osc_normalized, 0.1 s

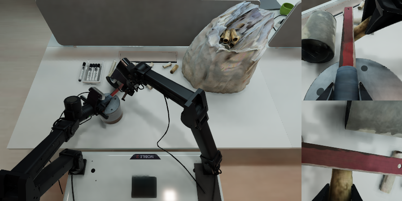R 357 76 129, 35 25 -90, 86 -47 21, 23. L 281 184 133, 72 -55 -42, -62 -78 -4, 26. Camera -158 -18 879, 51 -1 -86, 0 -100 1

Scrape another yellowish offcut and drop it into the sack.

[0.011, 0.013, 0.018, 0.000, 0.000, 0.000, 1.00, -0.002, 0.000, -0.002, -0.007, -0.004, 0.010, 1.00]
